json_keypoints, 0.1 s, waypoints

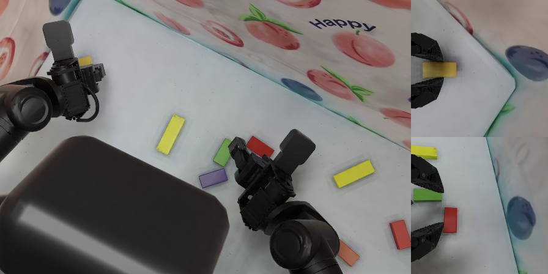R 314 -74 72, 44 25 -86, -6 -95 -30, 55. L 302 348 34, 35 29 -89, 65 -76 0, 29. Camera 123 -61 1168, 15 8 -99, 47 -88 0
{"right": {"points": [261.0, -103.8, 175.3, 316.1, -38.6, 83.0, 311.4, -110.1, 60.2]}, "left": {"points": [260.9, 313.1, 141.0, 318.5, 329.7, 34.2, 286.5, 366.9, 34.0]}}

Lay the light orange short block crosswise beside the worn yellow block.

{"right": {"points": [277.5, -152.6, 177.4, 335.0, -93.2, 82.6, 324.9, -164.6, 61.6]}, "left": {"points": [261.5, 314.0, 153.9, 315.3, 335.4, 47.0, 290.5, 363.8, 46.9]}}
